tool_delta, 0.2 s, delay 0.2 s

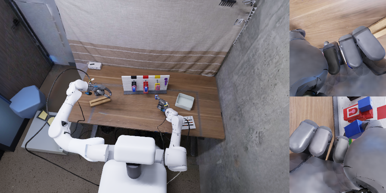R 126 1205 756, -69 0 73, -23 -95 -22, 33, tips -23 -143 236, -20 -181 236, -4 -138 138, 19 -142 130, 32 -145 124. L -279 1128 715, 56 68 -47, -2 58 81, 52, tips -54 137 231, -52 198 232, -18 138 131, 4 142 127, 23 144 123. Camera 1394, 1 84 54, 100 -2 0

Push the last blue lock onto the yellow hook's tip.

R465490513499506532467i500500500 L500500500500500500502t500500500i500499500r500500500l500500500
